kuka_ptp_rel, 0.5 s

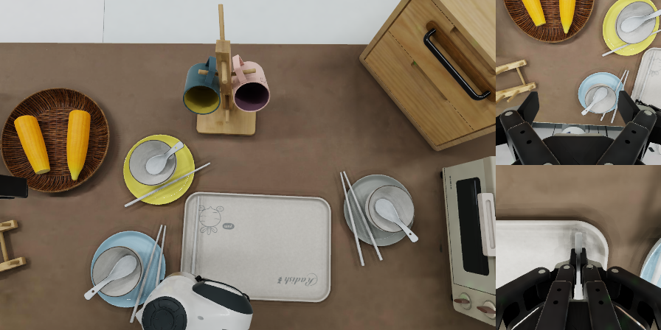R joints 18 27 40 -114 -24 134 -103, 317 131 21, -1 0 -100, 5 100 0, 6. L joints 1 -7 -3 -99 -1 91 -3, 512 389 367, 0 0 -100, 5 -100 0, 88. Camera 473 10 904, 15 -2 -99, -1 -100 2

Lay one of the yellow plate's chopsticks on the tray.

R: PTP_REL {A1 0.00, A2 -0.06, A3 -0.01, A4 -0.04, A5 0.07, A6 0.00, A7 -0.06}
R: GRIP(0.2)
